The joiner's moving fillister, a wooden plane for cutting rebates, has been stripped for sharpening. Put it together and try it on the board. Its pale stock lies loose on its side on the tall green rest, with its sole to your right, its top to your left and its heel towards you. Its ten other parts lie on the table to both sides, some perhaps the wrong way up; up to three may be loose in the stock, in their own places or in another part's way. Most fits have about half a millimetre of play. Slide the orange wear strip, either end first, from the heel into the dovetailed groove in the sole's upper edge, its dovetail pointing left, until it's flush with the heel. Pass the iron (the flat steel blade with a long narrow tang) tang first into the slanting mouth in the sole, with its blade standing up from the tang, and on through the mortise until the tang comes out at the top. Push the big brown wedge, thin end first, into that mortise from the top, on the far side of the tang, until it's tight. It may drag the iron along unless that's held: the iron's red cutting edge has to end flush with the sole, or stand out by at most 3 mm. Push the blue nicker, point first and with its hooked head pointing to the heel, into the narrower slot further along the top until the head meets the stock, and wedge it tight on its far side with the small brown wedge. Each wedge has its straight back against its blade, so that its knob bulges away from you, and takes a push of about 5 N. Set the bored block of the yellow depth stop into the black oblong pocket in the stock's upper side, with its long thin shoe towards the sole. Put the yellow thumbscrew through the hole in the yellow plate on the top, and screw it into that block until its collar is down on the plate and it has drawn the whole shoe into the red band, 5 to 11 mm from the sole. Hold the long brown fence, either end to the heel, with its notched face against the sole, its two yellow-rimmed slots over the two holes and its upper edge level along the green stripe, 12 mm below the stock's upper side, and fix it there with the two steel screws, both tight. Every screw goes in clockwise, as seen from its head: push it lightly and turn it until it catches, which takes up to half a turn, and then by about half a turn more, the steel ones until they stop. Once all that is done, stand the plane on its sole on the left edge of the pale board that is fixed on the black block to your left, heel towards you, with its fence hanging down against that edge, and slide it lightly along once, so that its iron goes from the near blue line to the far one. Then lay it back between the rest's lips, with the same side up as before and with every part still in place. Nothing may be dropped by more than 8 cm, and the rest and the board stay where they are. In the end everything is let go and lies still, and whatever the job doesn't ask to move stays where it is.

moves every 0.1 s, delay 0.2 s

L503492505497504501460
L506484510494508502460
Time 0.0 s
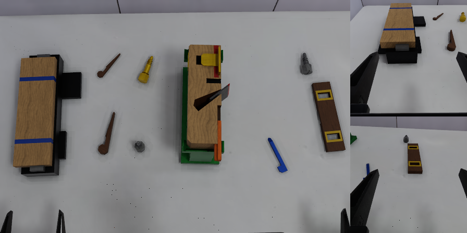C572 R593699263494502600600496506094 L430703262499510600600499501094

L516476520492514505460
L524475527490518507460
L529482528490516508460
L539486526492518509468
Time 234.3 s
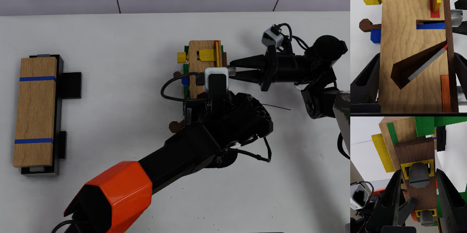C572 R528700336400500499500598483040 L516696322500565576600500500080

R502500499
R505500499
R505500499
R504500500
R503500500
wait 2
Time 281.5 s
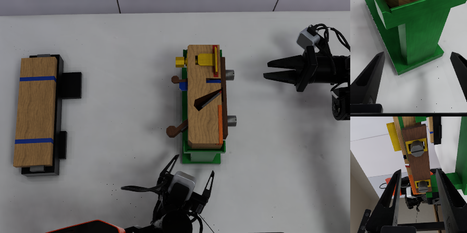C572 R548700336400500500500598483040 L510715288541535584590499456079

done
